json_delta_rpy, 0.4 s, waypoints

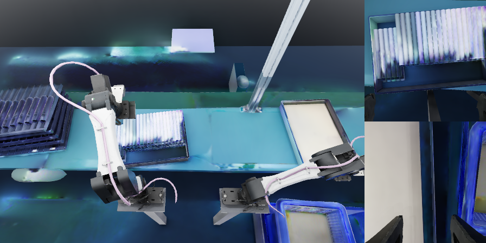R 155 -752 81, 20 -39 -90, -98 -3 -21, 39. L 275 293 452, 45 1 -89, 5 -100 1, 85. Camera -185 26 1155, 51 2 -86, 2 -100 -2

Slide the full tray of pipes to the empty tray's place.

{"right": {"position": {"x": 33.5, "y": 59.9, "z": 43.5}, "rotation": {"roll": 0.7, "pitch": -0.3, "yaw": 9.0}, "grip": 0.45}, "left": {"position": {"x": 18.3, "y": 22.5, "z": -31.4}, "rotation": {"roll": 0.2, "pitch": -1.6, "yaw": -0.3}, "grip": 0.94}}
